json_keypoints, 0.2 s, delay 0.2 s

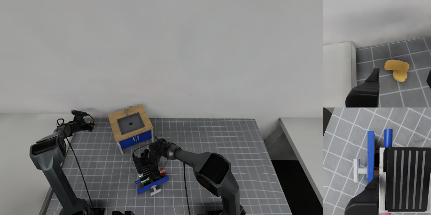R 213 43 109, -11 23 -97, 91 41 0, 84. L 507 447 70, 64 -4 -77, -20 -97 -11, 74. Camera -78 -27 965, 63 1 -78, 1 -100 0
{"right": {"points": [225.8, 14.7, 225.2, 165.9, 21.3, 109.3, 260.1, 64.3, 109.3]}, "left": {"points": [430.6, 451.8, 162.0, 498.1, 400.9, 64.8, 516.8, 492.3, 75.2]}}

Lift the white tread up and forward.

{"right": {"points": [226.8, 14.2, 226.2, 186.1, 29.5, 110.0, 243.8, 55.9, 110.6]}, "left": {"points": [430.5, 451.9, 162.2, 498.0, 400.8, 64.9, 516.8, 492.5, 75.4]}}
